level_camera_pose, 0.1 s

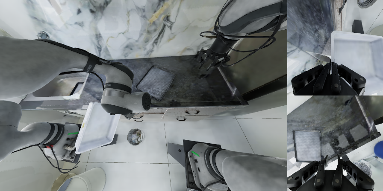R 341 377 372, 0 100 0, 86 0 -51, 40. L -269 498 194, -75 63 21, -9 22 -97, 5. Camera 659, -6 89 46, 100 7 0
R585594343500600500586500449040 L433625298425563521491522403005

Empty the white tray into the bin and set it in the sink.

L420621315429571496514508401000
